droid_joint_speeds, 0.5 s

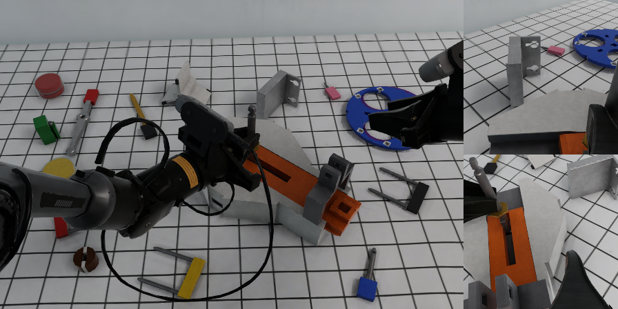R joints 0 92 -56 76 39 -90, 409 -153 180, 56 63 -53, 65 -74 -19, 41. L joints -25 114 -52 25 -44 -12, 439 27 109, 70 -66 -25, -69 -73 0, 12. Camera 17 48 581, 64 1 -77, -1 -100 -2

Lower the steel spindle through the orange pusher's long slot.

[0.00, 0.00, 0.00, 0.00, 0.00, 0.00, 0.59, -0.01, 0.04, 0.01, -0.03, -0.04, 0.03, 0.95]
